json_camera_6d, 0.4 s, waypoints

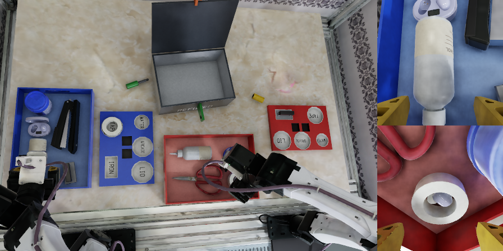R 168 171 835, -9 28 95, 61 -74 28, 65. L -409 122 741, -30 -43 85, 93 5 36, 56. Camera 860, 19 -21 -96
{"right": {"position": [0.168, 0.171, 0.835], "rotation": [-0.786, -0.610, 0.103, 0.611, -0.740, 0.281], "gripper": 0.065}, "left": {"position": [-0.409, 0.122, 0.741], "rotation": [0.193, -0.902, -0.386, 0.934, 0.048, 0.355], "gripper": 0.056}}

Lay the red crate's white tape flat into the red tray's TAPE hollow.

{"right": {"position": [0.159, 0.171, 0.847], "rotation": [-0.778, -0.623, 0.081, 0.618, -0.735, 0.279], "gripper": 0.066}, "left": {"position": [-0.418, 0.115, 0.747], "rotation": [0.206, -0.898, -0.388, 0.920, 0.044, 0.388], "gripper": 0.055}}
